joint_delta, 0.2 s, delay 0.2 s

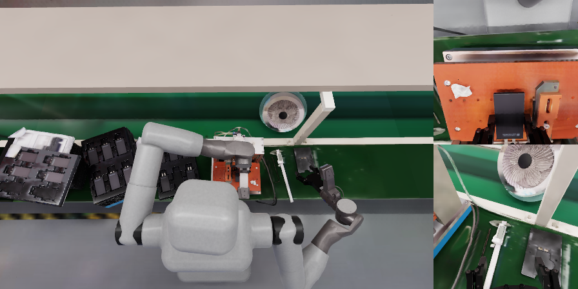R joints -41 16 61 -118 10 24 71, 263 -438 153, 76 32 -57, 38 -93 -1, 70. L joints -104 -11 111 -89 -15 2 -68, 261 -136 136, 0 0 -100, 1 100 0, 41. Camera -7 -34 1206, 36 1 -93, 0 -100 -1

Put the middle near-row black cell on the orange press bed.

L508500499511507493496489
